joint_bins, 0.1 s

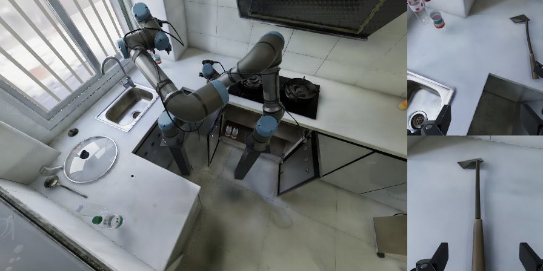R joints -30 -114 -116 -14 54 50, 556 84 113, 71 2 -70, 2 -100 0, 87. L joints -46 -53 -110 -85 73 40, 369 366 419, 49 2 -87, 1 -100 -2, 87. Camera -562 7 977, 52 7 -85, 8 -100 -3

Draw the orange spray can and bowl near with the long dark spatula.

128 125 129 132 127 127 254 128 128 128 128 128 128 254
